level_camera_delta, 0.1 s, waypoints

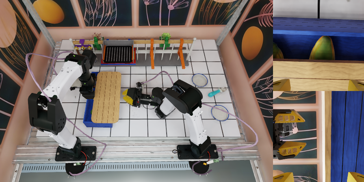R -64 856 441, -98 0 18, 0 100 -1, 50. L -236 809 447, 0 100 0, -1 0 100, 49. Camera 945, 0 88 48, 100 0 0

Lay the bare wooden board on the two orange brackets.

R479509504501500501501 L500500500500500500501
